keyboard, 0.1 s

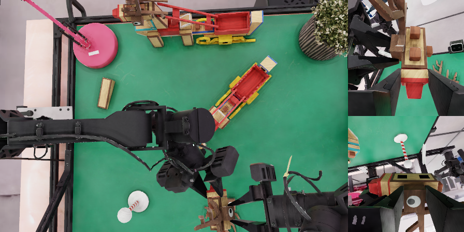R 49 559 -171, -83 51 -22, 10 -26 -96, 25. L 6 569 -133, 48 39 -79, -82 51 -25, 31. Camera 822, -13 99 5, 99 13 0

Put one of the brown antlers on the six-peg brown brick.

R> x15 L> f1 x14
